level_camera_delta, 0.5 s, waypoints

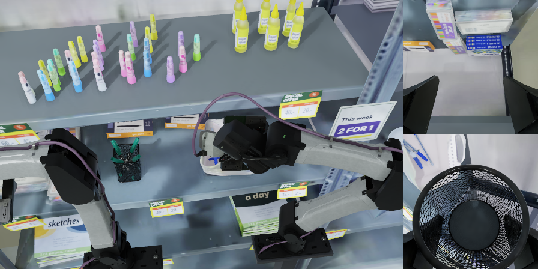R 123 735 701, -18 49 85, 5 -86 50, 85. L -497 764 552, -6 89 46, -100 -1 -10, 87. Camera 997, 0 72 69, 100 0 0

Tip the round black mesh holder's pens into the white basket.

R474410423441495582459 L500500500
